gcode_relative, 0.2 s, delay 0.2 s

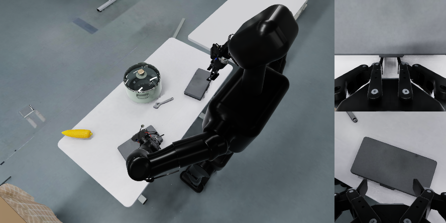R 316 -296 128, 33 22 -92, 55 -83 0, 86. L 272 321 16, 17 -3 -99, -20 -98 0, 28. Camera -53 507 1113, 34 -37 -86, -75 -66 -1

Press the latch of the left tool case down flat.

T1 G91 G1 X0.0 Y0.0 Z0.0 A0.0 B0.0 C0.0 S86.7
T2 G91 G1 X-13.1 Y2.3 Z7.2 A-0.1 B-0.1 C0.0 S31.8
